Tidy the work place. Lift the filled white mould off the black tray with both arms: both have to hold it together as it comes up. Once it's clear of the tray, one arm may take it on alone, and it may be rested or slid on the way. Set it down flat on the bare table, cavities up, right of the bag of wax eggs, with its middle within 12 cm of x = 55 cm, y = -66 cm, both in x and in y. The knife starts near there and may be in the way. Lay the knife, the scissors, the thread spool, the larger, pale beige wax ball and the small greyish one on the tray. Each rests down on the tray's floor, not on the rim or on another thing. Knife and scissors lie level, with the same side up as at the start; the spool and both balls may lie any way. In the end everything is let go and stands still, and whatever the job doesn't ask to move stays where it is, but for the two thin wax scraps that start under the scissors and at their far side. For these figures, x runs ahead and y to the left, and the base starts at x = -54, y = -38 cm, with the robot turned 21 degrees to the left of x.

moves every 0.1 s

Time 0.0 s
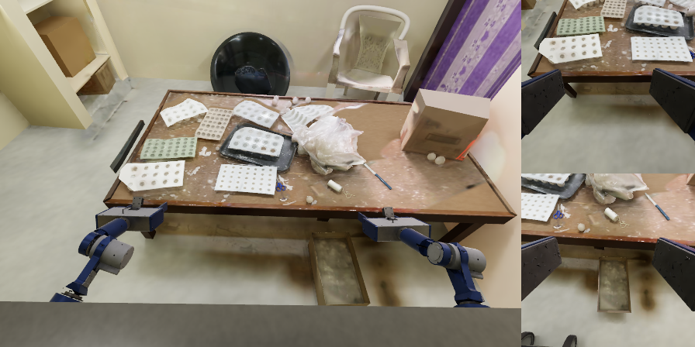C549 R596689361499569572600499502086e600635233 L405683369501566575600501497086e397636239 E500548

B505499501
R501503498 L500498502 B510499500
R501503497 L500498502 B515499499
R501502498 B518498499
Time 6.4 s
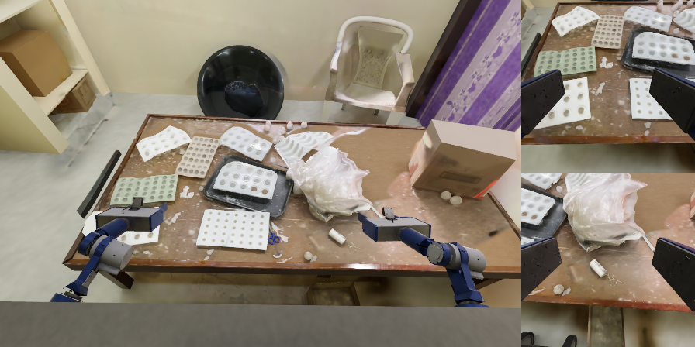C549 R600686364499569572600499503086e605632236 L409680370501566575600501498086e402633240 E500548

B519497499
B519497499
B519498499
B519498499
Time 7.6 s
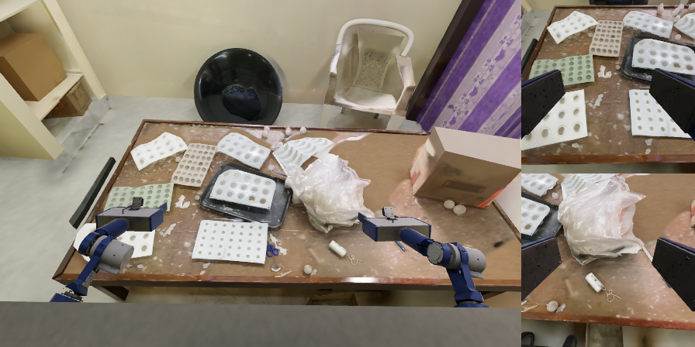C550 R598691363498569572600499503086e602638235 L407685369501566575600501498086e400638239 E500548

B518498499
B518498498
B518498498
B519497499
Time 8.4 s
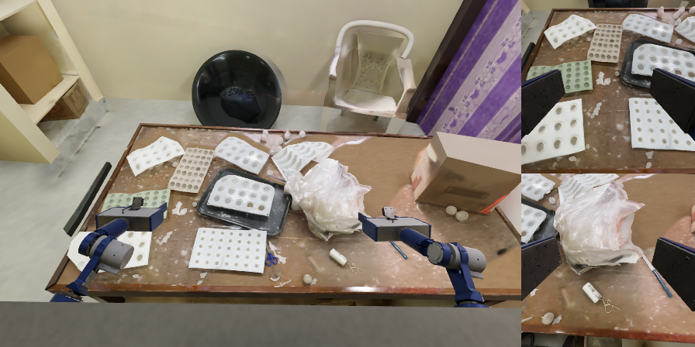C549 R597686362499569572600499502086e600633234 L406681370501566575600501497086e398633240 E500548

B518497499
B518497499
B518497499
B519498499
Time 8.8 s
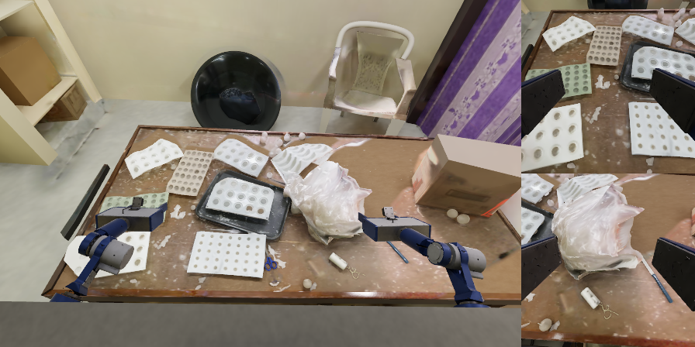C549 R599686363499569572600499501086e602633235 L408680372502566575600501497086e400633242 E500548

B519498499
B519498499
B519497499
B518497499
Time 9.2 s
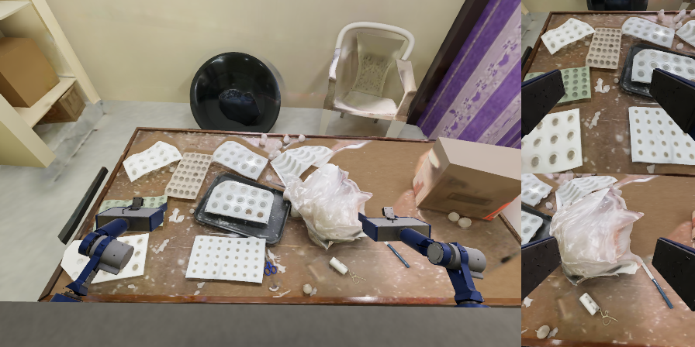C550 R598689360499569572600499503086e603635232 L407683367501566575600501498086e400636237 E500548

B518497499
B518497498
B519497498
B519497499
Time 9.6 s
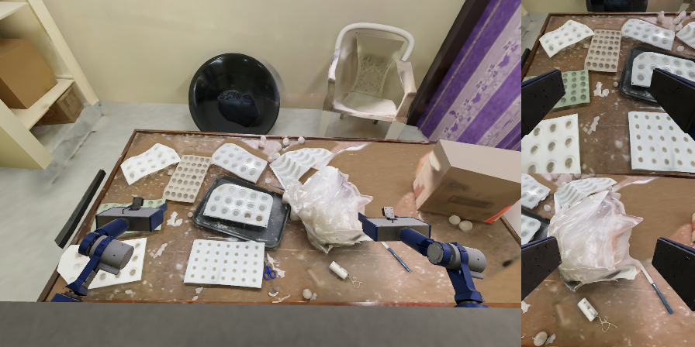C549 R601685369498569572600499503086e606632241 L410679374500566575600501498086e404632244 E500548

B519497499
B519497499
B513498499
B508498499
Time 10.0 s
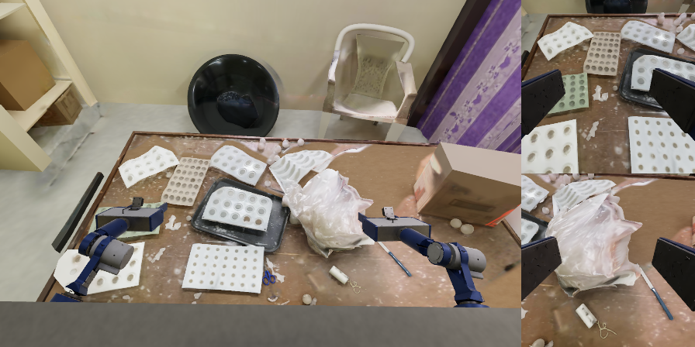C549 R597687364498569572600499503086e602634236 L406682370500566575600501498086e399634240 E500548

hold
hold
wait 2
R497492494500496500500 L506492508499501497500
R495483487499491500500 L512483515499503493500
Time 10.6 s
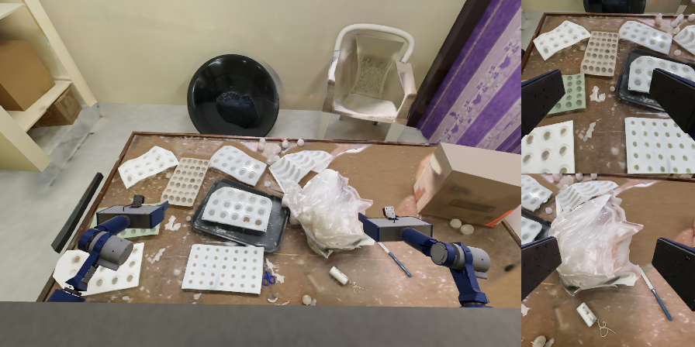C550 R597685360495570572600500507086e606634233 L409680371504567574600497496086e398634243 E500548

R492472479498485499490 L520471526499505489500
R489464473498481499490 L526464532498505487500
R488460470497479499490 L528459537498505485500
R488459468497478498492 L529459537498506485500
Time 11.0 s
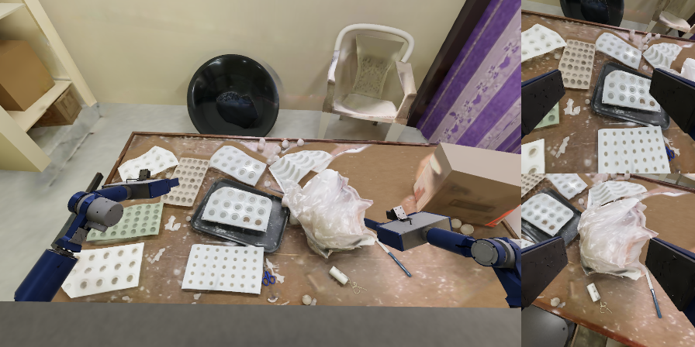C550 R591670348476572565594499535073e626627230 L420665385524566571597476489086e391630260 E500548

R488458469498478498490 L528457537499506485500
R488459468497478499492 L528458537498506485500
R489460470498480499492 L528459536498506485500
R489462472498481499493 L526459534499506486500
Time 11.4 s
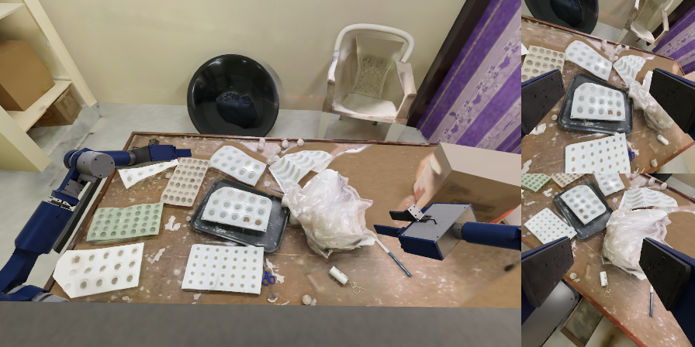C550 R585652334458575551578500563061e644617232 L433648400545561565587455481086e389620279 E500548

R492473479498485499494 L520469526499504489500
R495482486499490499500 L514478519499503492500
R498491494499496500500 L506490509499502497500
R500498499 L501496502
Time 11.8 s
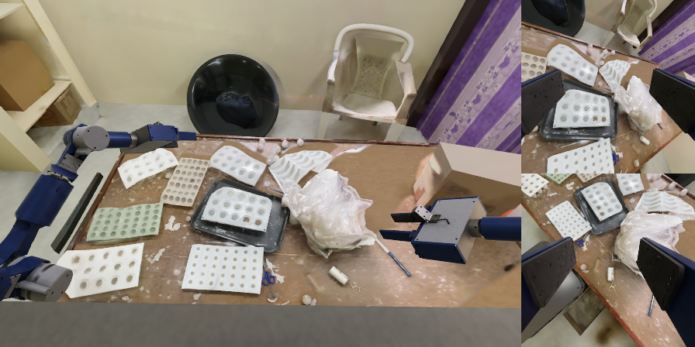C550 R583646329453576544569501572057e650612235 L438640406553557563582447479086e389614288 E500548

hold
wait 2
R500507500e500507500 L500507500e500508499
R500514500e500514500 L500514500e500515499
R500517500e500517500 L500518500e500518499
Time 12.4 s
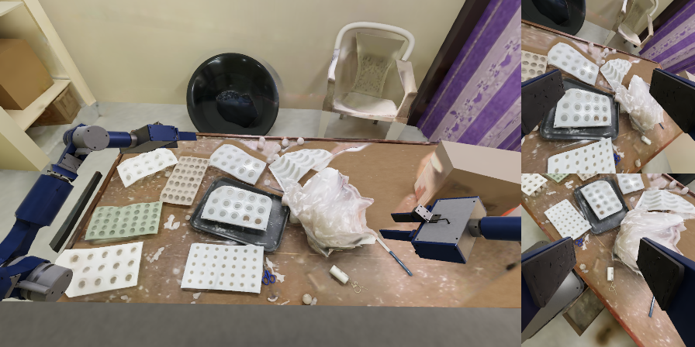C550 R578648328453576544569501573057e645614235 L432643405552557563582447479086e384616287 E500548

R500517500e500517500 L500518500e500518499
R500518500e500518499 L500517500e500518499
R500518500e500518499 L500517500e500518499
R500517500e500517500 L500518500e500518499
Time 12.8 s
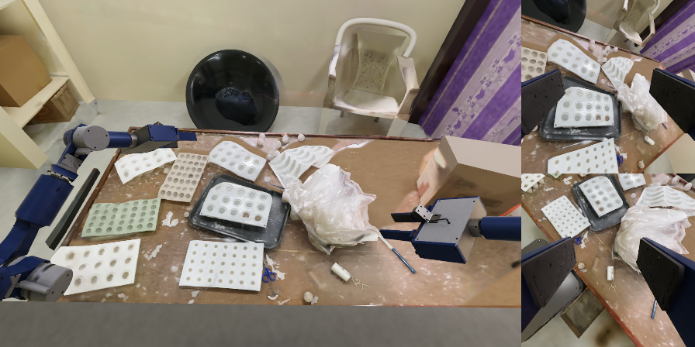C550 R582643328453576544569501572057e648608234 L437637406553557562582447479086e387611288 E500548

R500517500e500517500 L500518500e500518499
R500518500e500518499 L500517500e500518499
R500518500e500518499 L500517500e500518499
R500517500e500517500 L500518500e500518499
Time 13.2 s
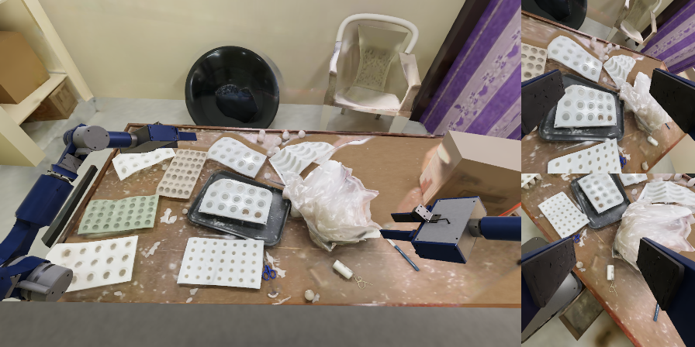C549 R582642333453576544569501572057e647608239 L436637410553557562582447479086e387610293 E500548

R500517500e500517500 L500517500e500518499
R500517500e500518500 L500517500e500518499
R500518500e500518500 L500518500e500518499
R500518500e500517499 L500518500e500518499
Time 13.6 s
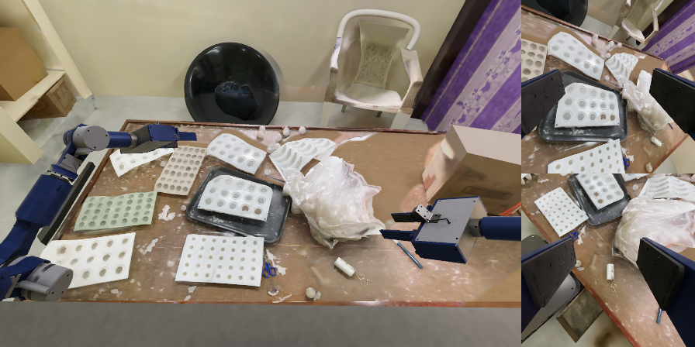C549 R585646329453577544569501573057e652612236 L439641405552557563582447480086e391614287 E500548

R500518500e500517500 L500517500e500518499
R500517500e500518500 L500517500e500518499
R500517500e500518500 L500518500e500518499
R500518500e500517499 L500518500e500518499
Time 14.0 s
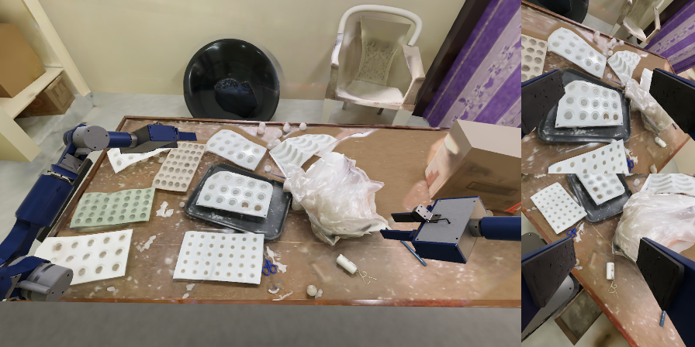C549 R584646328453577544569501572057e650611234 L438641404553557563582447479086e389614287 E500548

R500518500e500517499 L500517500e500518499
R499517500e500518500 L500517500e499518499
R500517500e500518500 L500517500e499518499
R500518500e500518499 L500518500e500518499
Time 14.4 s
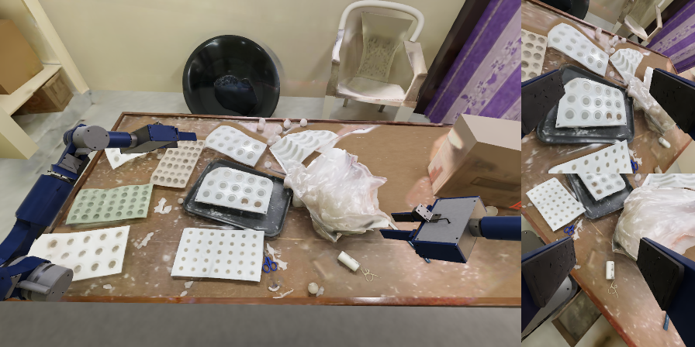C550 R583646328453576544569501572057e649612235 L437641405553557563582447479086e388615287 E500548

R500518500e500518499 L501518500e500518499
R500518500e500517499 L500517500e500518499
R500518500e500517499 L500517500e500518499
R500517500e500517500 L501518500e500518499
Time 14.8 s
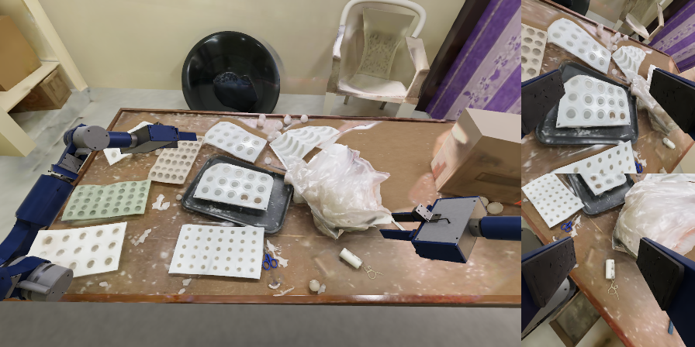C549 R584643330453576544569501572057e650609236 L439638407553557562582447479086e389612290 E500548

R500517500e500518500 L500518500e500519499
R500518500e500518500 L500517500e500518499
R500518500e500517499 L500517500e500518499
R500517500e500517499 L500518500e500518499
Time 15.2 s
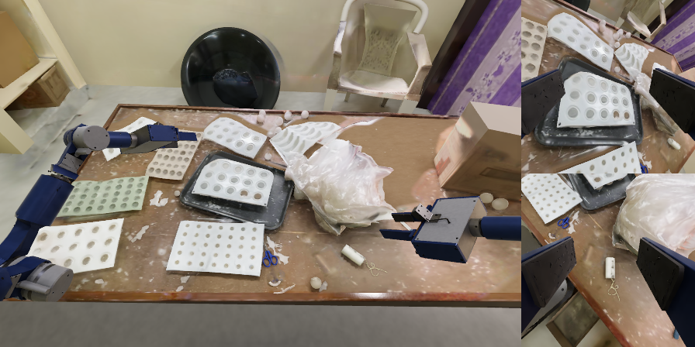C550 R584646325453576544569501572057e650612231 L439641402553557562582447479086e390614285 E500548

R500517500e500518499 L500518500e499518499
R500518500e500518499 L500517500e499518499
R500518500e500517499 L500517500e500518499
R500517500e500517499 L500518500e500518499
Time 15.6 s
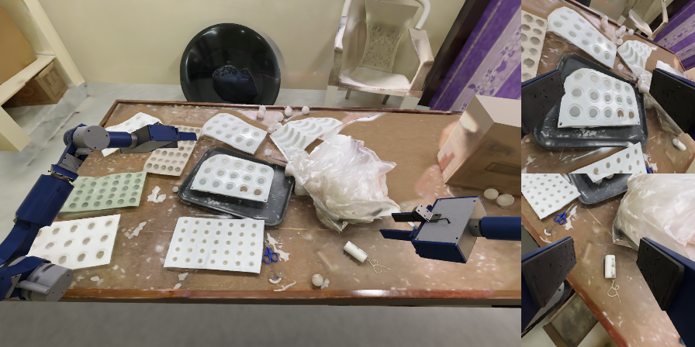C549 R585647332453576544569501572057e651613238 L439642409553557563582447479086e390616291 E500548

R500517500e500518500 L500518500e500518499
R500518500e500518499 L500517500e500519499
R500518500e500518499 L500517500e500518499
R500518500e500517499 L500517500e500518499
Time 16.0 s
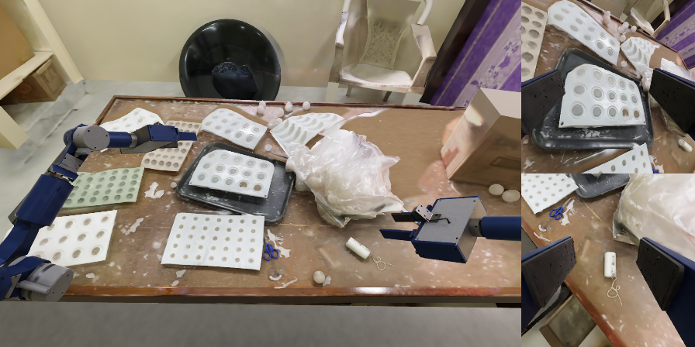C550 R583648326453576544569501572057e649614232 L438643403553557562582447479086e389616286 E500548

R500517500e500517499 L500517500e500518499
R500517500e500518500 L500518500e499518499
R500518500e500518499 L500518500e499518499
R500518500e500517499 L500518500e500518499
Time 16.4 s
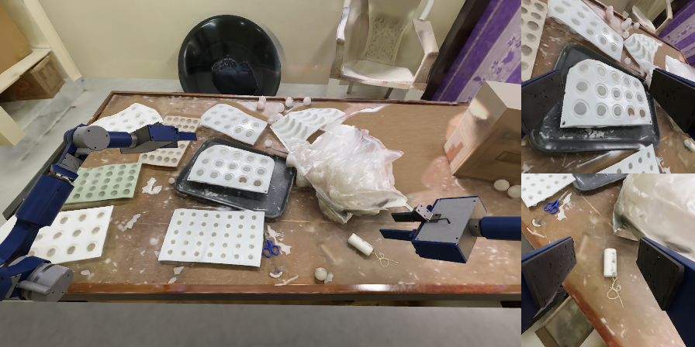C550 R584645332453576544569501572057e650611238 L438640409553557563582447479086e390614291 E500548

R500517500e500517499 L500517500e500518499
R500517500e500518500 L500517500e500519499
R500518500e500518499 L500518500e500519499
R500518500e500517499 L500518500e500518499
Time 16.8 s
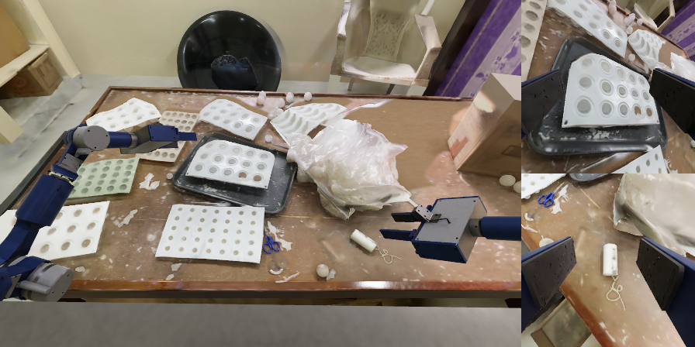C550 R583648324453577544569501572057e649614231 L437644401553557563582447479086e388617283 E500548

R500518500e500517499 L500517500e499518499
R500518500e500518499 L500517500e499518499
R500517500e500518499 L500518500e500519499
R500517500e500517499 L500517500e500518499
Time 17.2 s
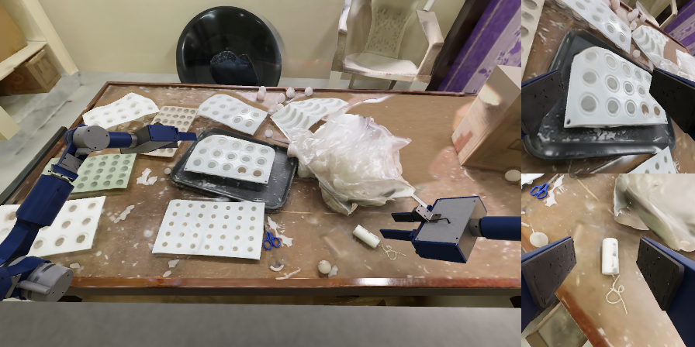C549 R579643329453576544569501572057e645609235 L433638405553557563582447479086e384611287 E500548

R500518500e500517499 L500517500e500518499
R500518500e500517499 L500518500e500518499
R500518500e500518499 L500518500e500519499
R500517500e500518500 L500517500e500519499
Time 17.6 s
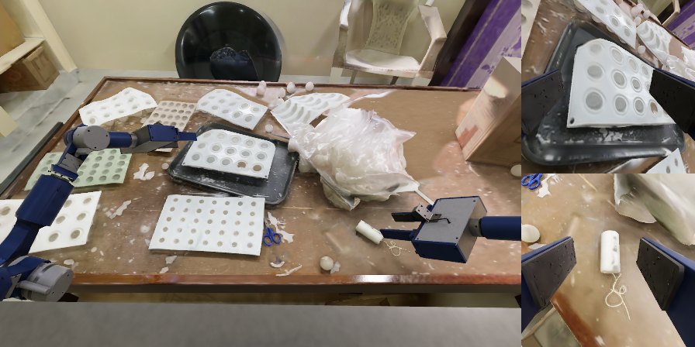C550 R584646327453576544569501572057e650612233 L439642403553557562582447479086e390614286 E500548

R500511500e500512499 L500511500e499512499
R500506500e500505499 L500506500e499506498
R500503500e500503499 L500503500e500504499
R500503500e500503500 L500503500e500505499
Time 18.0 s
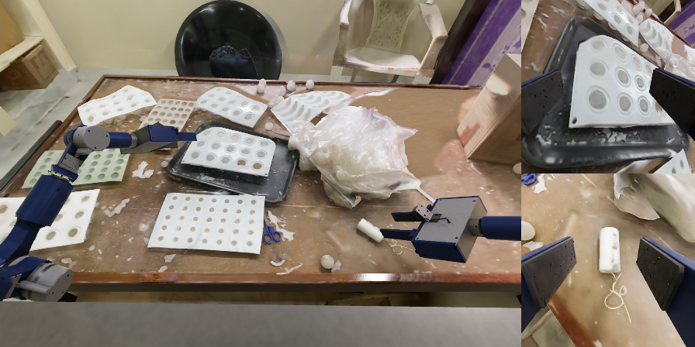C550 R583646332452576544568500574057e651613239 L436642405551557564583447481086e390615286 E500548

R500503500e501504500 L500503500e499505499
R500503500e501504501 L500503499e499506499
R500503500e500504500 L500504499e500505499
R500502500e500503500 L500502500e500504499
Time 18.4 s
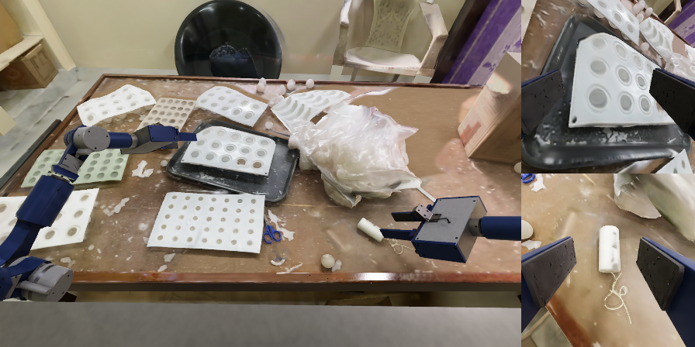C549 R583646332453576544569500573057e650612238 L437641407552557563582447480086e389615289 E500548

R500503500e501503500 L500502500e499504500
R500503500e501504501 L500502500e499505500
R500503500e502505501 L500503500e499506500
R500503500e501504500 L500504500e499505499
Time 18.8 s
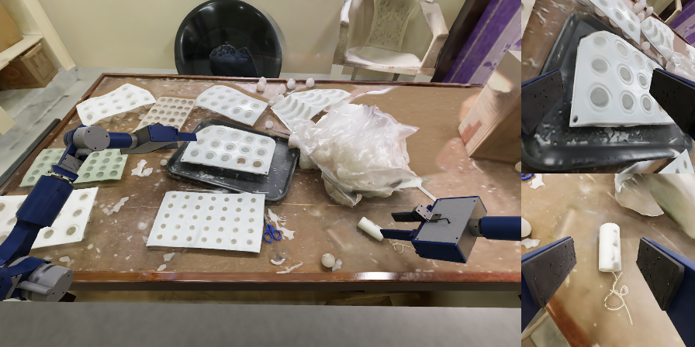C549 R583646332453576544569500573057e650612238 L437641407552557563582447480086e389615289 E500548

R500503500e500503500 L500503500e500504499
R499503500e501504500 L500503500e500505499
Re501503501 Le499504500
Re502502501 Le499504500
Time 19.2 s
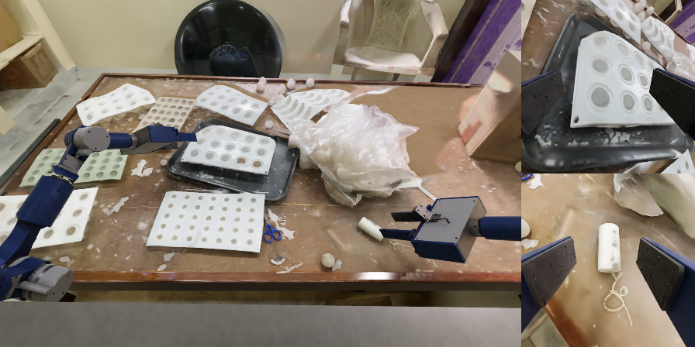C549 R583646332453576544569500573057e649613238 L437642407552557563582447480086e389615289 E500548

Re502502501 Le499504500
Re502503501 Le499504500
Re502503501 Le499504500
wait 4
R497512504
R492523509
R490525511501500500500
R490524511
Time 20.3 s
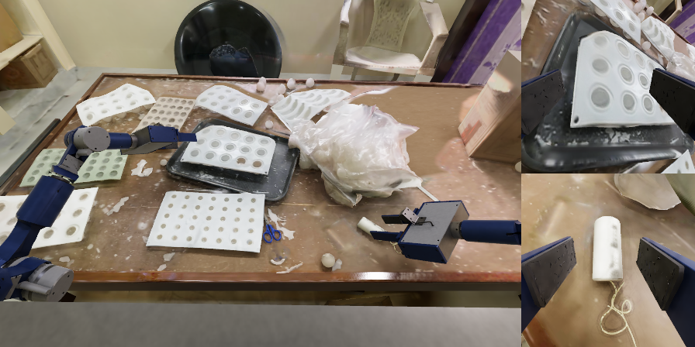C549 R580656336453576545569500573057e645616238 L437642407552557563582447480086e389615289 E500548

R491521508
R492518507
R496510504500500500465
R499502501500500500465
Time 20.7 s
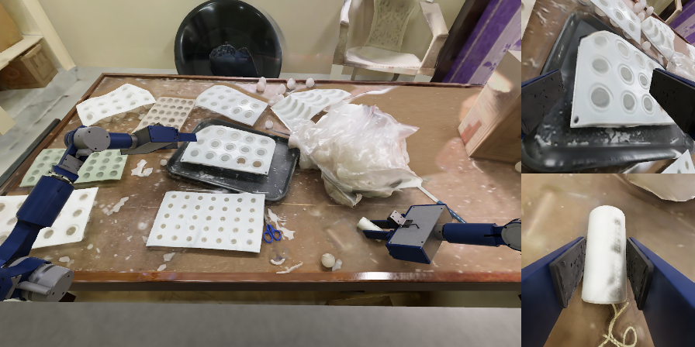C549 R578662338453576544569500573033e642619239 L437642407552557563582447480086e389615289 E500548

R500500500500500500488
R500500500500500500491
R500500500500500500491
R500500500500500500490
R500501500
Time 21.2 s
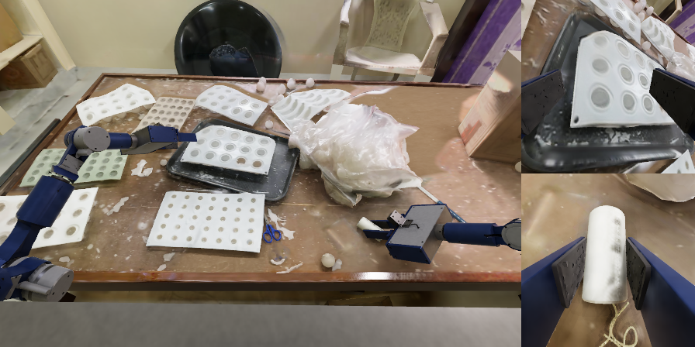C549 R578662338453576544569500573032e642619239 L437642407552557563582447480086e389615289 E500548

R500501500
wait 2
R502487500
R505473500
R496464493
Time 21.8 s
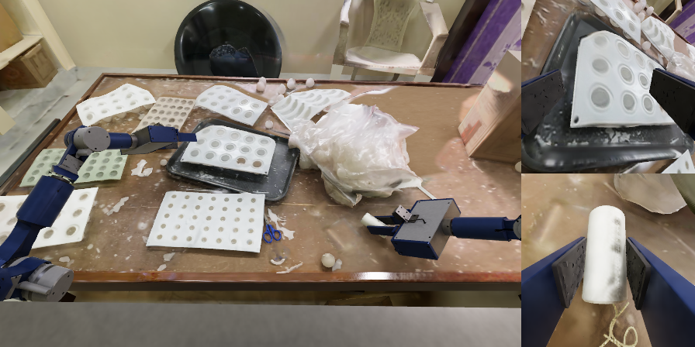C549 R578654337453576544569500573032e643617242 L437642407552557563582447480086e389615289 E500548

R486461485500501500490
R471469487500509500490
R460478492501516499490
R458487505501522500490
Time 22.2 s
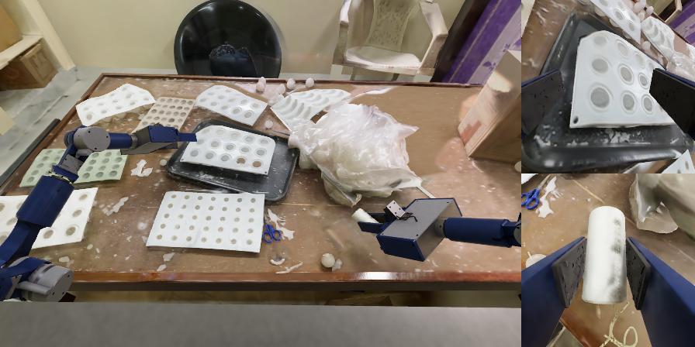C550 R567644330460577550578500563032e639621246 L436644405552557563583447480086e389616287 E500548

R461495517501529500490
R464498522501530500490
R467501524501531501490
R473505523501531501490
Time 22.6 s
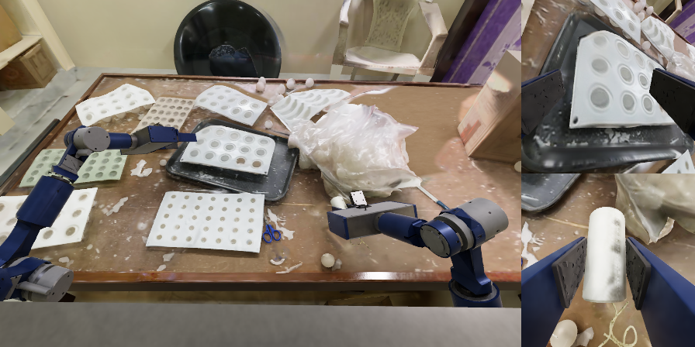C550 R553645339487577563598500520032e601634255 L436644405552557563583447480086e389616286 E500548

R480507523501530500490
R483509523500530500490
R484510523500530500490
R488513520500527500490
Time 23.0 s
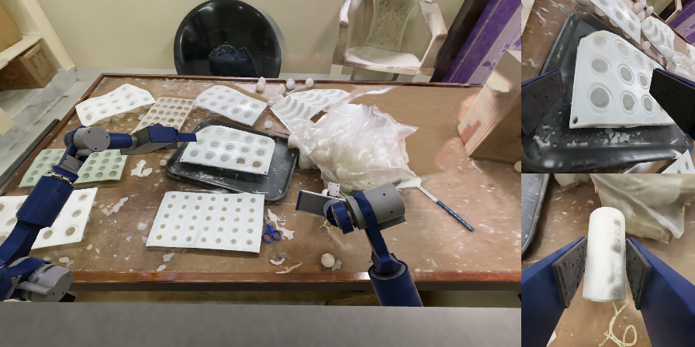C550 R545650350520577561595500468032e570630258 L436644405552557563583447480086e389616286 E500548

R490515517500523500490
R493522510500512500490
R496530504
R500525501
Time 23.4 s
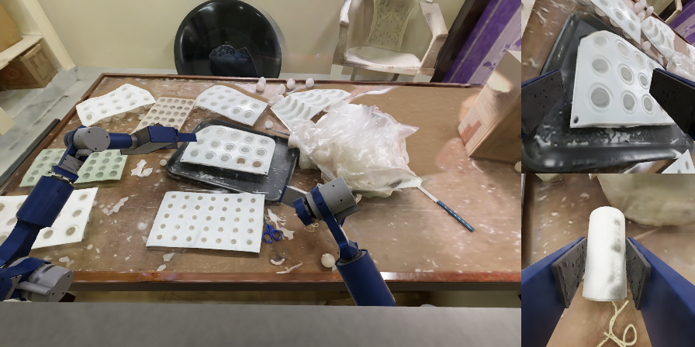C550 R542659355529576558589500454032e562627260 L436644405552557563583447480086e389616286 E500548

R501517500
R500508500500500500517
R500502499500500500517
R500500500500500500505
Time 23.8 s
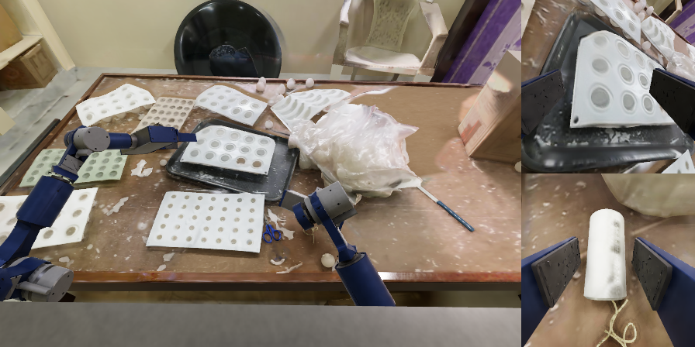C550 R542662355530576557589500454048e563627259 L436644405552557563583447480086e389616286 E500548

hold
hold
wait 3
R497488495
R494475490
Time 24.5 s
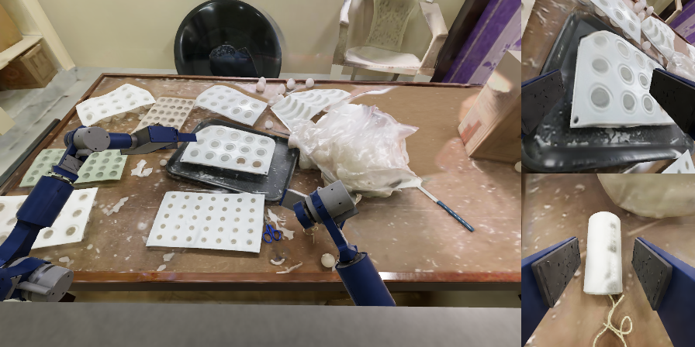C550 R542659353530577557589500454048e562627260 L436644405552557563583447480086e389616286 E500548

R486469505503498506506
R478466520505496512506
R473469536506494517513
R470474548507493521511
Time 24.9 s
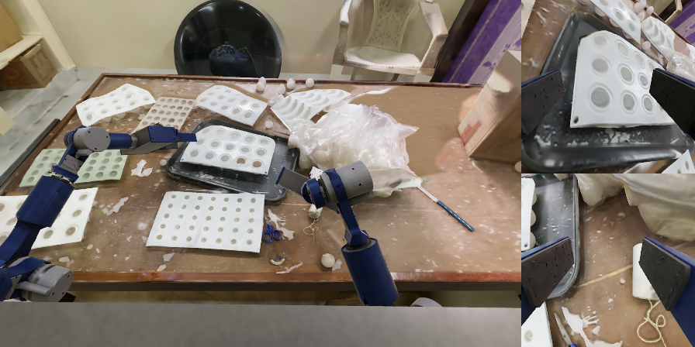C550 R533647361513577563590517460061e560624263 L436644405552557563583447480086e389616286 E500548

R469482553508493522507
R467489555509493522505
R468499553508493522500
R470505551508493522500
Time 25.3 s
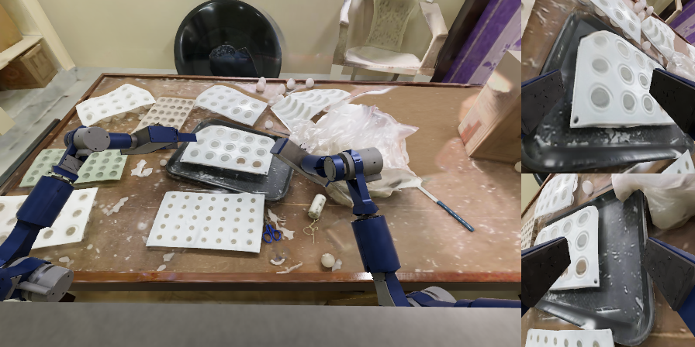C550 R517643387477565572580555476068e563622272 L436644405552557563583447480086e389616286 E500548

R477506539506495517500
R485505527504497511500
R493503513502498506500
R499500503
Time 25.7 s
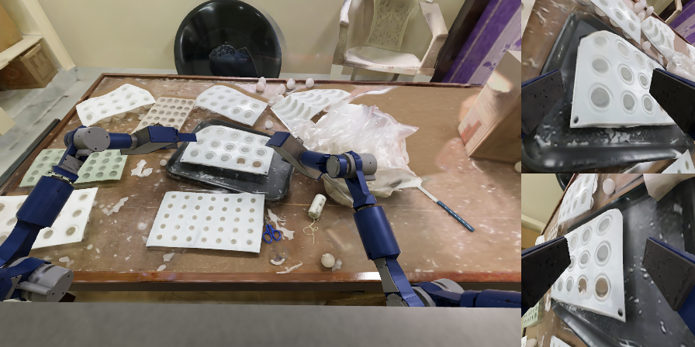C550 R511644397465557574572567483068e566621276 L436644405552557563583447480086e389616286 E500548

hold
hold
hold
R496508510500500499496 L503509509500500499493
R491516520 L506518517500500499493
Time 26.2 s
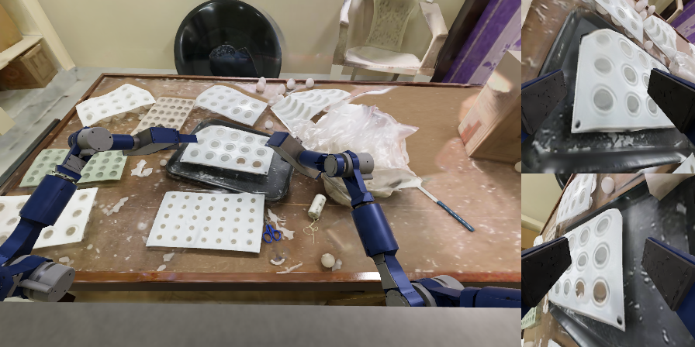C550 R510647400465557574572567483066e566620278 L436647407552557563582447480081e390615288 E500548

R489517523500500500493 L507520519500499500492
R489518524500500500494 L507519520501499500493
R492514520501500500491 L507515516500500499491
R494510515501500500492 L507510513500500499493
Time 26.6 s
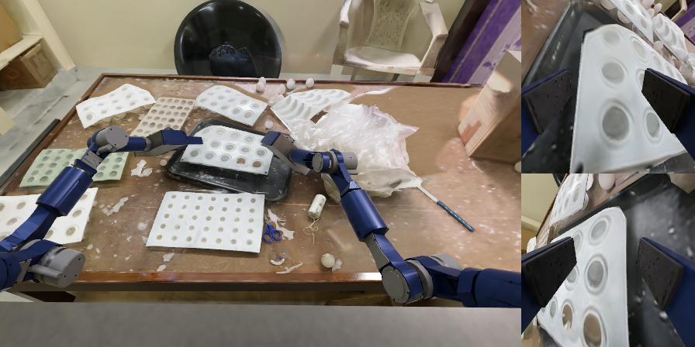C550 R507654409465557575573566483055e564613285 L439655415552557564582447480070e394611294 E500548

R495510513500500500491 L507509512500500500492
R496510512500500500493 L507510511500500500493
R499507507500500500485 L502505507500500500485
R502503501500500500486 L498502502500500500487
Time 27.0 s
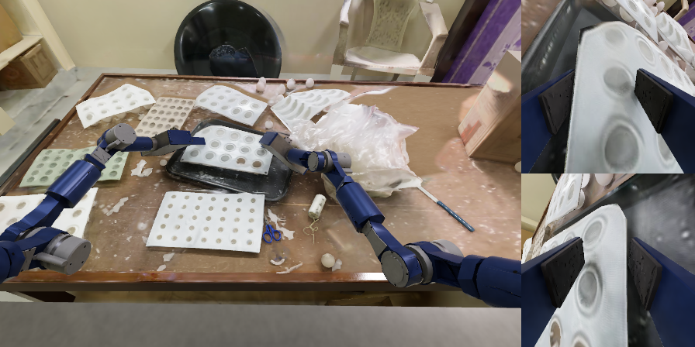C550 R505657413465557575573566483039e564609289 L441658418552557563582447480054e397608297 E500548

R502501500500500500482 L498501501500500500482
R501502500500500500485 L499501500500500500485
R501501500500500500495 L499501500500500500494
hold
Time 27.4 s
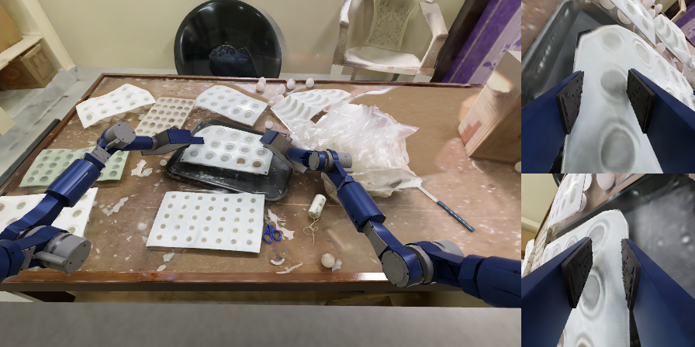C550 R506657413465556575572567483024e564609290 L442657419553556564582446480039e397607298 E500548

hold
L499502500
hold
hold
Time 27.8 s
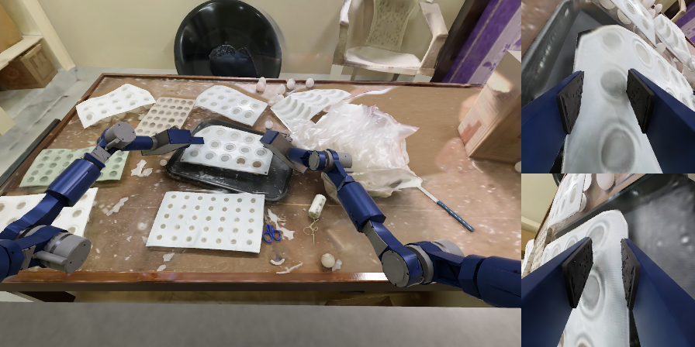C550 R506657413465556575572567483024e564609290 L442657419553556564582446480039e397607298 E500548

R500500500500500500489 L499501500500500501489
R498500500500500500489 L501501500500500501489
R498501500500500500495 L501500500501500500492
L501500499501501500492
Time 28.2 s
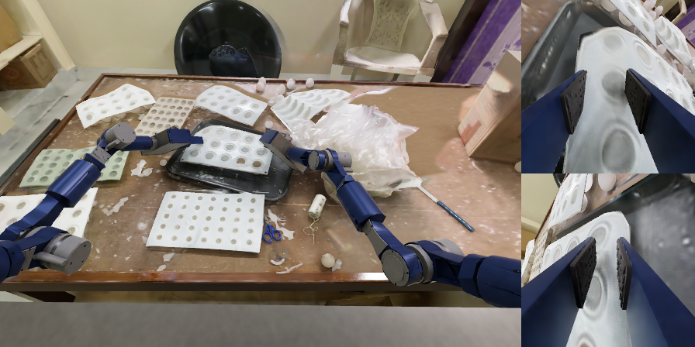C550 R506656413465556575572567484018e564609290 L441657419552556564582446481035e397607297 E500548

L501502499500501500493
R497500500500500500506 L504501499
R496500500 L505501499
R497490500 L504490499
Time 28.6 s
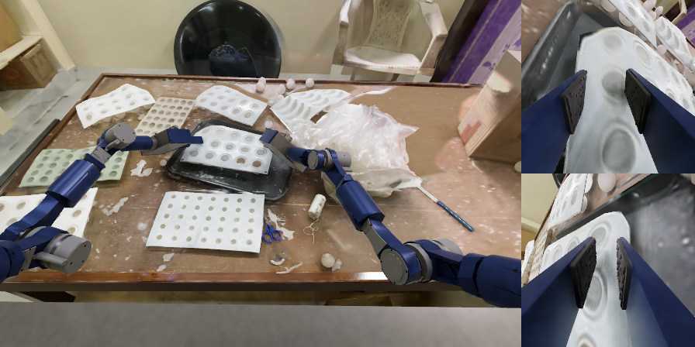C550 R506656414466557575573566483017e563608290 L441657419552556564582446481035e397608297 E500548

R498479500 L503479499
R498476500 L503477499
R497475500 L503476500500500500494
R497486500 L502486500500500500495
